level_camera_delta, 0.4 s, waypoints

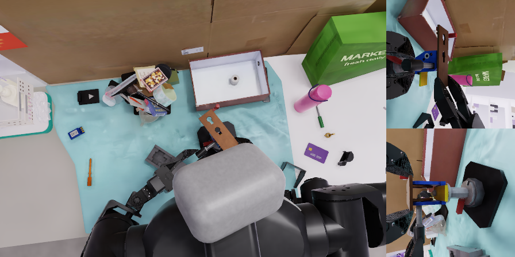R 121 937 95, -52 50 69, -80 0 -60, 56. L 17 955 62, 77 26 58, 60 1 -80, 22. Camera 1116, 0 99 16, 100 0 0

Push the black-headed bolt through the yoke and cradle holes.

R500500500500500500459 L505499503500500500478
